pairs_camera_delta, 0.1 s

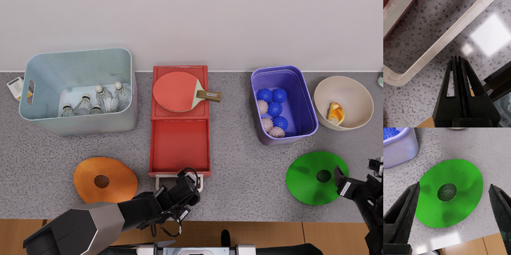R 412 119 663, 21 -42 88, 96 25 -10, 74. L -44 225 801, 18 15 97, 73 64 -24, 5. Camera 873, 0 -36 -93

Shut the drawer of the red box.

R: grip=+1 | L: position x=+7 y=+4 z=+12 rotation rx=-0.5 ry=+0.3 rz=+1.4 grip=-1
